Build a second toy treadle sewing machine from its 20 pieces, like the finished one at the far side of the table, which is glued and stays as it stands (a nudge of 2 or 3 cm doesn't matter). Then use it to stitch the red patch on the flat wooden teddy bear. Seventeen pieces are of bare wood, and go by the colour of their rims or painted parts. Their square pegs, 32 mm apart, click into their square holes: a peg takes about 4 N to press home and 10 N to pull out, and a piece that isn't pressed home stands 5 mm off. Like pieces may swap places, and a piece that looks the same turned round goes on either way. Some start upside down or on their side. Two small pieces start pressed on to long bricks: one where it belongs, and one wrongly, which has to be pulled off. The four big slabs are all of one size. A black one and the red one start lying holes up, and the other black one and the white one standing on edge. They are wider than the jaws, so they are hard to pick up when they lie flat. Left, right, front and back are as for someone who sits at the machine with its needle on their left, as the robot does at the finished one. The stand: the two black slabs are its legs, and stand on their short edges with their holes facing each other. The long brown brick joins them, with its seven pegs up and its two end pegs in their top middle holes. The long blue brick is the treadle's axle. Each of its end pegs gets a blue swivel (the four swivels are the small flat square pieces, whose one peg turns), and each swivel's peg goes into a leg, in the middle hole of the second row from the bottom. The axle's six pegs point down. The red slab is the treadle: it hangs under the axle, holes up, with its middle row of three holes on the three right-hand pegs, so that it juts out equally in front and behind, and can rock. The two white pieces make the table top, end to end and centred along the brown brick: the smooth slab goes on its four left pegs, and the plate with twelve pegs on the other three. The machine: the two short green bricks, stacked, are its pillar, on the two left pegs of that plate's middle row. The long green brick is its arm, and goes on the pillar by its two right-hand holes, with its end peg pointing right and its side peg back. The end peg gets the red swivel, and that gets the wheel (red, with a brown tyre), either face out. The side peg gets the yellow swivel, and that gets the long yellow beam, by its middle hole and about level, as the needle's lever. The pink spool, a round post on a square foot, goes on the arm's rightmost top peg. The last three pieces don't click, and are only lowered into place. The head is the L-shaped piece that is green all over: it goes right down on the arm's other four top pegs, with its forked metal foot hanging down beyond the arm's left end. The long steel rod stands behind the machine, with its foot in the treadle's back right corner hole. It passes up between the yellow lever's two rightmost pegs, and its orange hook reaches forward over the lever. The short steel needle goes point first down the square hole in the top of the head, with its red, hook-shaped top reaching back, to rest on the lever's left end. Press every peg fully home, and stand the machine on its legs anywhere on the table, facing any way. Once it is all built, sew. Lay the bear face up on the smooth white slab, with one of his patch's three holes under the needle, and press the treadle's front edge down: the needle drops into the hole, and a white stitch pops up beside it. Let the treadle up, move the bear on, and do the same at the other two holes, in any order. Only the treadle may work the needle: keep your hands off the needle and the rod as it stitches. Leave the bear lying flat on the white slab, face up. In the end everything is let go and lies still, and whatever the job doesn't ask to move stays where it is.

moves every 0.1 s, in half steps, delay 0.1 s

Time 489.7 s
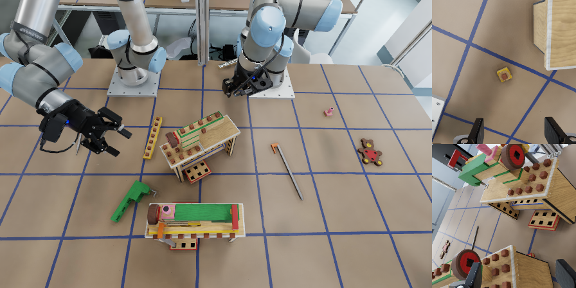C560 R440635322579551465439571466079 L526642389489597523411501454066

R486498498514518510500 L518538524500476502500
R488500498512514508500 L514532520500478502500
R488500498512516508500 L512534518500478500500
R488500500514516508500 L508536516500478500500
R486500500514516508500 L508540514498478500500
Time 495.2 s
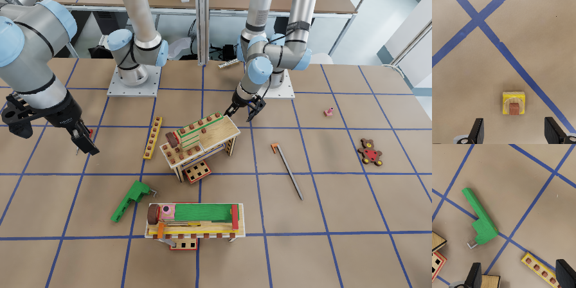C560 R416632323504600494443507582079 L526686398479597516438500421066

R492500498510510506500
R490500498510510506500
R490500498510510506500
R492500500506508504500
R494500500504506502500
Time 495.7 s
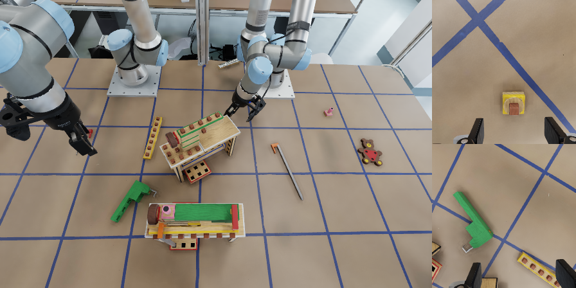C560 R415632323501600499446502584079 L526686398479597516438500421066

hold
hold
hold
L498510500
L494520500
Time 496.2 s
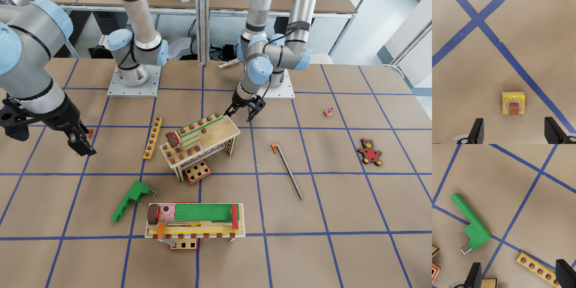C560 R414632323501600500448500585079 L526686397479597516438500421066

L492528500
L492530502
L492530504
L492530506
L492530506
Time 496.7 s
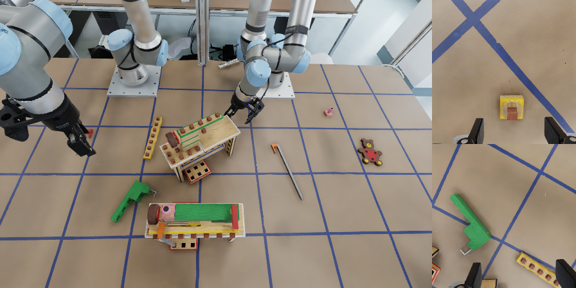C560 R414632323501600500448500586079 L525689397479597516438500421066

L494528506
L494526506
L494524506
L494522506
L496520506
